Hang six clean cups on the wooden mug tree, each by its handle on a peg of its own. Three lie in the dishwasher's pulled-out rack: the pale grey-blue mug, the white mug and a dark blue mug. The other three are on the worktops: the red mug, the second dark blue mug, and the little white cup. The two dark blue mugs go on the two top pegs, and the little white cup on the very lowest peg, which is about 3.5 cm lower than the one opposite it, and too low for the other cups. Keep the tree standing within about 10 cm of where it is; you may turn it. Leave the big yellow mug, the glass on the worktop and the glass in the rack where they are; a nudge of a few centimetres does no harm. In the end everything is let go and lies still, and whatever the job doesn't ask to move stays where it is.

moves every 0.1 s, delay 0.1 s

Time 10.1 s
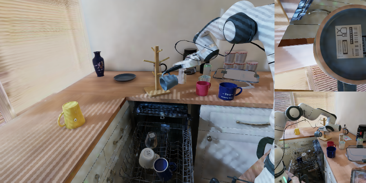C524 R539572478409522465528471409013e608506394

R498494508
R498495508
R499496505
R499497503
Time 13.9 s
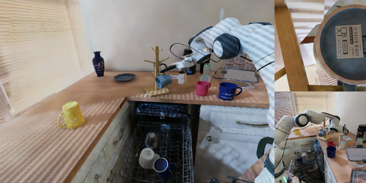C524 R534577496408520466527470408017e606522407

R500500500501500499515
R500504499
R500503499
hold
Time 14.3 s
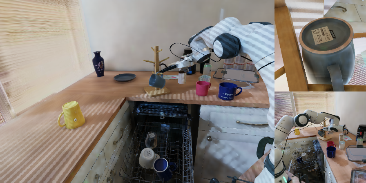C524 R534577496408521466527471408031e606522407

hold
hold
hold
hold
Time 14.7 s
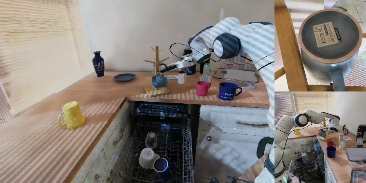C524 R534577496408521467527471408031e607522407

hold
R512497504
R523495508
R533492511
R532493512
R529495510502497500500
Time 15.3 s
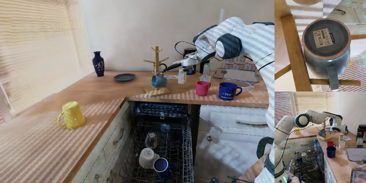C524 R546574500408521467526471408031e611523409

R530495507505496499500
R529498502510493497500
R526501498514490495500
R520503496516489494500
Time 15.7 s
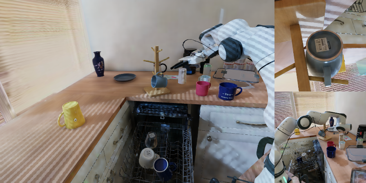C524 R558573501412530462534483408031e615527412

R518504496515489495500
R519505494515489496500
R518505495515489496500
R517505496514489495500
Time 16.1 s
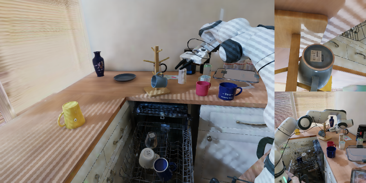C524 R565575499421545457548502413031e616527412

R516503496514488495500
R516503497514488495500
R516505498514488495500
R516505498514487495500
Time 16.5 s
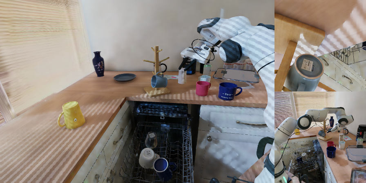C524 R572576497433559455564516425031e615527412

R515503499514487495500
R515503500514487495500
R516504500513487495500
R516504501512487495500
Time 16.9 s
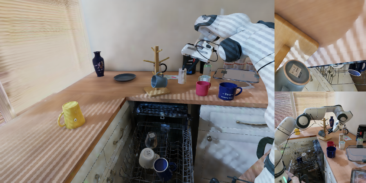C524 R579578497446572457579525443031e614524410

R516504502513487495500
R516503504513486495500
R515502503512486495500
R515503505511486495500
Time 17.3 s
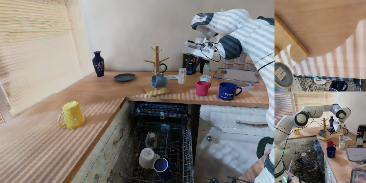C524 R585578499460583462590527466031e611521407

R517503505511486495500
R516502506511486495500
R515502506511485495500
R515503507511485495500
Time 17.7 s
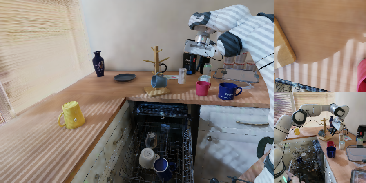C524 R592579501474592469597525491031e609517404

R516503508511485494500
R516502508511485495500
R516502508510485495500
R516503509509485494500
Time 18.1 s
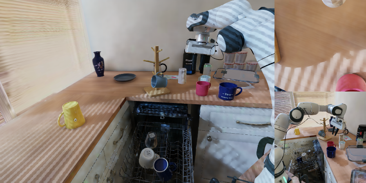C524 R599580505487597480597517517031e606512400

R516503510509485494500
R514503511510485494500
R516504510510484495500
R515506510509485495500
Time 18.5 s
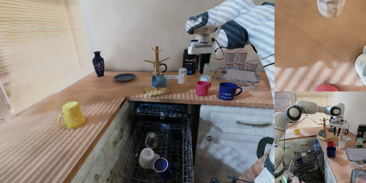C524 R606580510499600493591504542031e605508395

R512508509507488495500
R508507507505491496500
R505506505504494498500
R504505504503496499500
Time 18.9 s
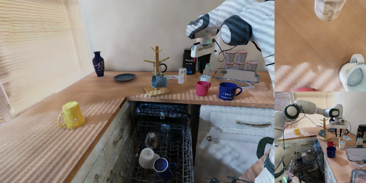C524 R610583513505600501584495554031e605506392

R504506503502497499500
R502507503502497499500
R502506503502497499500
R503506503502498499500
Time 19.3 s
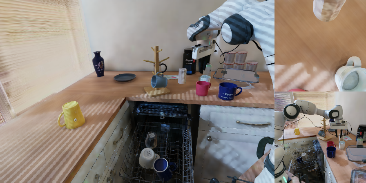C524 R612586514506600504581493558031e605505392

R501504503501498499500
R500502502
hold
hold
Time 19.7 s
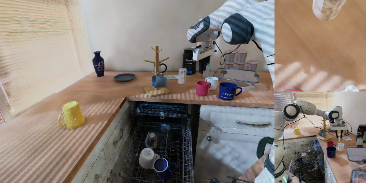C524 R612587514507600505580492560031e605505391

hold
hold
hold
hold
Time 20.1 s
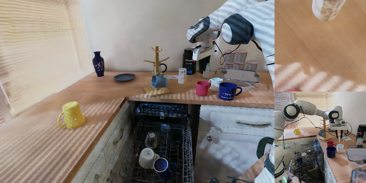C524 R612587514507600505580491560031e605505391

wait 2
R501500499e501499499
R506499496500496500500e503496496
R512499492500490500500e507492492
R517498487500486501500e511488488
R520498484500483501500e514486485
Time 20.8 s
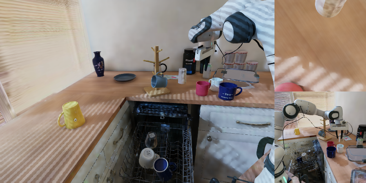C524 R617587512506600505572492569031e607502389

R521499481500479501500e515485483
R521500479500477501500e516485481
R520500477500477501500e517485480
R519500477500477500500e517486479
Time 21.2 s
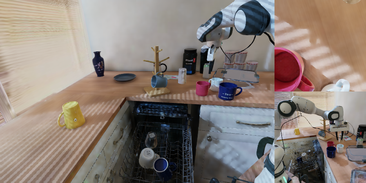C524 R626586504503600506545493589031e613497382

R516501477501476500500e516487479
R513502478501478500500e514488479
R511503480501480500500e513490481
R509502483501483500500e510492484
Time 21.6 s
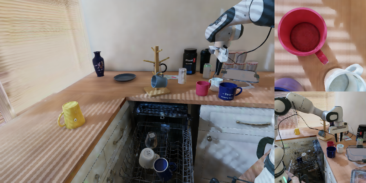C524 R632586496501600508514492599031e619492375

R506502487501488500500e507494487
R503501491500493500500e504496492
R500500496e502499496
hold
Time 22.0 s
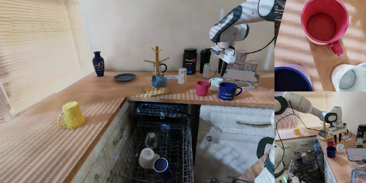C524 R634587492500600508502492600031e621490371

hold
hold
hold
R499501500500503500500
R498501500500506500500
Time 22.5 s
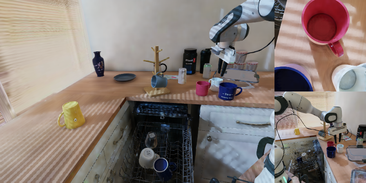C524 R634587492500600508504492600031e621490371

R498502501500508500500
R498502501500508499500
R498502502500509499500
R496503503501510500500
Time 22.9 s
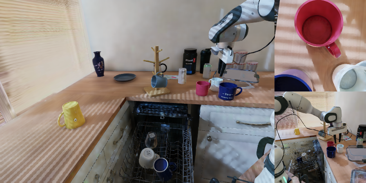C524 R633587492501600508516492598031e621490371

R497503503501510500500
R498503502500511500500
R497502502500511499500
R497502502500511499500
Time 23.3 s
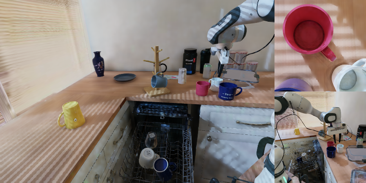C524 R631588493503600508532491594031e621491372

R497502502500511500500
R498503502500510500500
R498502503500510500500
R496502503500511500500
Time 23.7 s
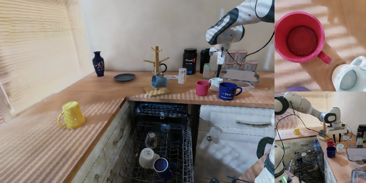C524 R630589493504600508547491588031e620491373

R497502503500511499500
R498502502500511499500
R498502502500511500500
R498502502500510500500
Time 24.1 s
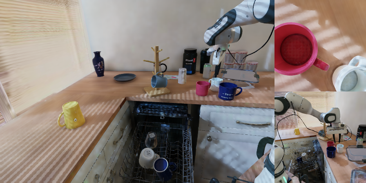C524 R629589494505600507561491579031e619491374

R497502502499510500500
R496502502499511500500
R497503502500511500500
R497503502500510500500
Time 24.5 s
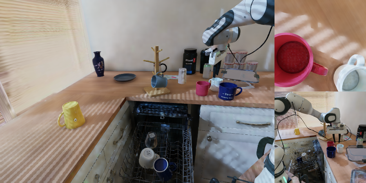C524 R628590495507600506573491568031e617492375

R498509502500505500500
R500514503
R502521503
R502524502
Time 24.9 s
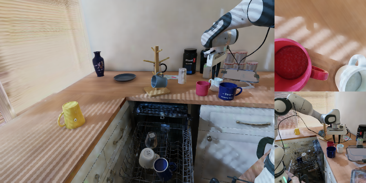C524 R627595495507600505575491565031e616493377

R502526502
R501525503
R501515503501500500468
R500504502501500500468
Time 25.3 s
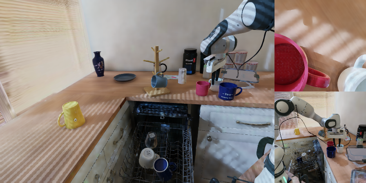C524 R628604496508600505575491565018e615495380

R499498500500500501482
R500499499500500501494
R500500501500500500494
R500499501500500500494
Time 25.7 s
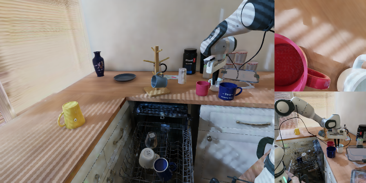C524 R628604496507600506576491565006e615495380

R499491501
R500483500
R500472500
R501467498
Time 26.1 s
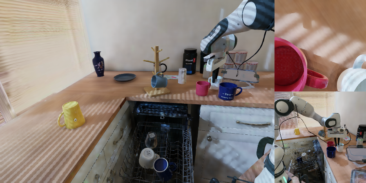C524 R628598496507600506576491565006e615494379

R501479499
R501494499
R501505500
R500502501
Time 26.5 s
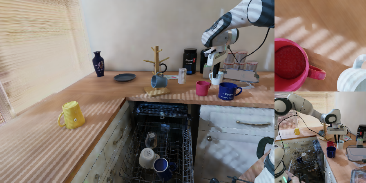C524 R628593496507600505576491565006e617493377

hold
hold
hold
hold
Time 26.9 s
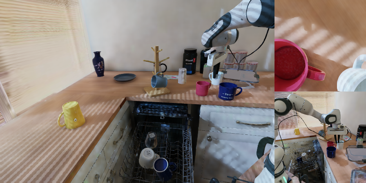C524 R628593496507600505576491565006e616493377

hold
R500499512502497501494
R499498524504494503494
R489500529503492505494
R479503525502490506494
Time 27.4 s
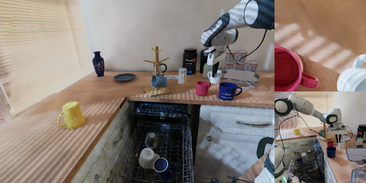C524 R627592503503599509571491570006e615495380

R469502519502490507494
R469501515501491507494
R470502511501491507494
R467503510501491507494
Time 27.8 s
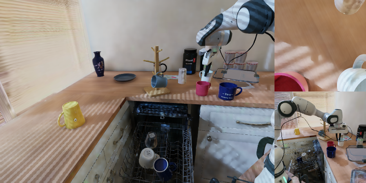C524 R613593509493599511560496580006e613498385

R467503508501491508494
R468502507500491508494
R468501506500492507494
R467501505501492507494
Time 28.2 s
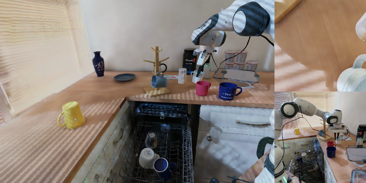C524 R600593511481598510550501587006e611500388

R465501504502491508494
R467501505501491508494
R468500506501492508494
R466500506502492508494
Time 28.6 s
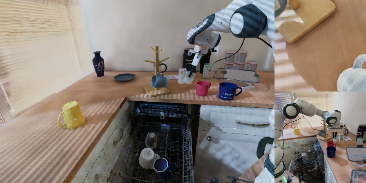C524 R585594512470595508538504592006e610502390

R467500507503491508494
R468500509503491508494
R469500513503491508494
R469500514503491509494
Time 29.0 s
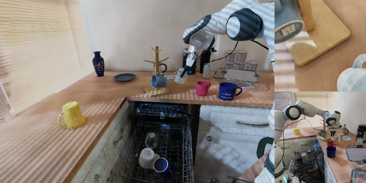C524 R570594515458590507523503597006e608507395

R471499518503492509494
R472499520504492510494
R474499523505491510494
R474499524506491511494
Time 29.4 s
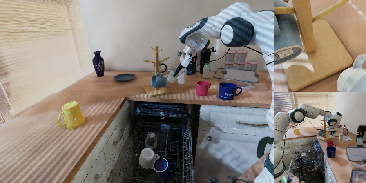C524 R559593522447585506512500599006e608514401

R475498525506491511494
R475499525507491512494
R475500524507491512494
R474502524508491513494
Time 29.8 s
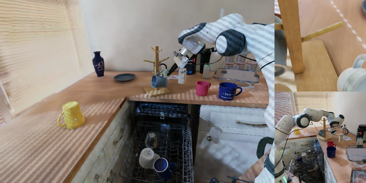C524 R549594531434575506499491600006e608525409

R472503520509491514494
R472504518509491514494
R484501510505495509494
R485499505504495507494
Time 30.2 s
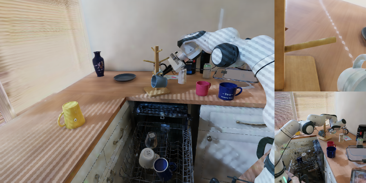C524 R538596537422562505490479597006e609538416

R483496499505494508494
R480499500505494509494
R491502502503497506494
R495497499502498504494
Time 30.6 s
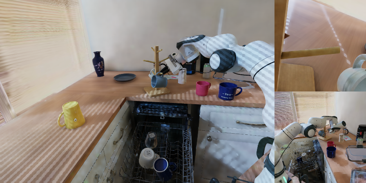C524 R532597536417555502484472595006e609544418

R495494495501497503494
R493496493501497503494
R495499495501498502494
R496499496501498503494
